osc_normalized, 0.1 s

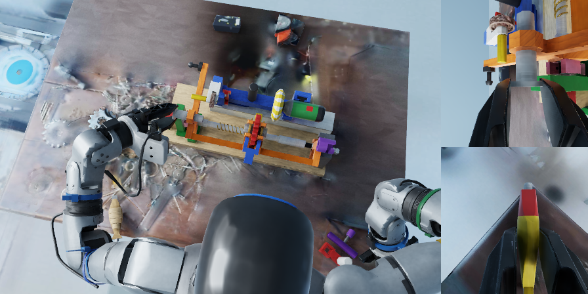R 83 -284 15, -40 -39 -83, -67 74 -2, 17. L 284 188 130, 67 -63 -39, -49 1 -87, 24. Camera -1 41 859, 31 6 -95, 19 -98 0

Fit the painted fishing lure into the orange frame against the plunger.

[0.017, 0.015, 0.046, 0.029, -0.033, -0.023, 0.99, -0.005, -0.010, 0.000, 0.000, -0.003, -0.014, 0.75]
